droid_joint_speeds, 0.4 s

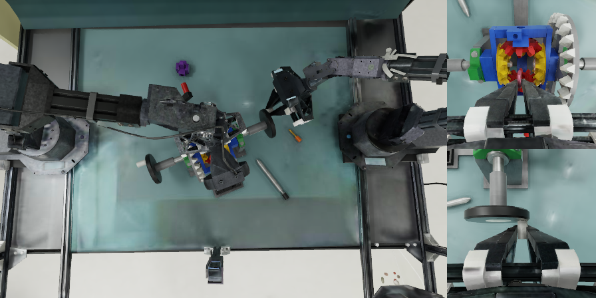R joints -29 -11 52 53 35 -91, 63 -156 92, -21 56 -80, 93 36 1, 12. L joints -5 21 -12 2 80 62, -33 6 156, 3 -2 -100, -36 93 -2, 4. Camera -161 -10 797, 16 -2 -99, -2 -100 2

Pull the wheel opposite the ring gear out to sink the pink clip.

[0.08, 0.05, -0.05, 0.00, -0.05, 0.07, 0.87, 0.00, 0.00, 0.00, 0.00, 0.00, 0.00, 1.00]
